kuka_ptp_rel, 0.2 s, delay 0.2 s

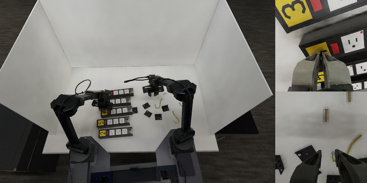R joints 16 23 22 -1 45 20, 363 -178 76, -2 0 -100, -3 -100 0, 21. L joints -20 19 36 0 44 -2, 275 189 57, -15 5 -99, -33 -94 0, 0. Camera -155 -35 1071, 49 -3 -87, -10 -99 -2

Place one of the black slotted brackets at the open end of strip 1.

R: PTP_REL {A1 6.21, A2 0.63, A3 -0.23, A4 0.36, A5 -0.59, A6 5.54}
R: GRIP(21.1)
L: PTP_REL {A1 0.01, A2 -0.01, A3 -0.04, A4 0.00, A5 0.06, A6 0.01}
